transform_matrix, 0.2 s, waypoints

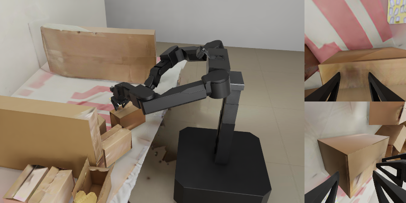R 457 -36 146, 44 57 -69, 41 55 72, 60. L 578 49 145, 15 -14 -98, -68 -73 0, 50. Camera 144 1502 1220, 12 -82 -56, -99 -15 0
right matrix: -0.796 0.412 0.443 0.457 0.605 0.554 0.573 -0.036 -0.009 0.724 -0.690 0.146; gripper: 0.060
left matrix: 0.713 -0.684 0.154 0.578 -0.670 -0.729 -0.141 0.049 0.209 -0.002 -0.978 0.145; gripper: 0.050

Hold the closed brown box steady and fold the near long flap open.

right matrix: -0.796 0.413 0.442 0.459 0.605 0.551 0.575 -0.033 -0.005 0.725 -0.688 0.146; gripper: 0.062
left matrix: 0.722 -0.677 0.144 0.576 -0.664 -0.736 -0.130 0.052 0.194 -0.001 -0.981 0.134
